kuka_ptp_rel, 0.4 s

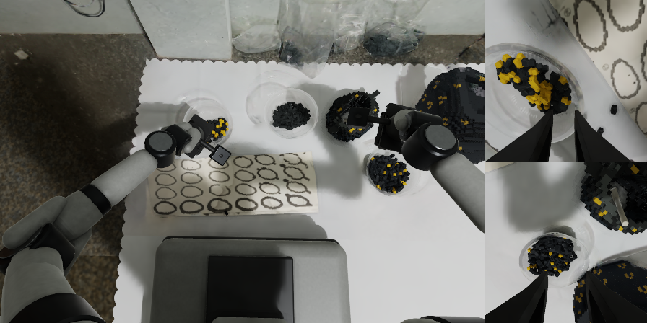R joints -25 69 -33 -120 -19 46 -71, 447 -307 233, 9 -3 -100, 97 -23 10, 33. L joints -31 41 -55 -91 -46 6 -58, 469 160 102, 18 -4 -98, -82 55 -18, 19. Camera 198 9 939, 25 3 -97, 4 -100 -2

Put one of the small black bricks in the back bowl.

R: GRIP(34.2)
L: PTP_REL {A1 0.29, A2 -0.12, A3 2.93, A4 11.41, A5 -4.34, A6 -14.44, A7 -0.89}
L: GRIP(19.8)
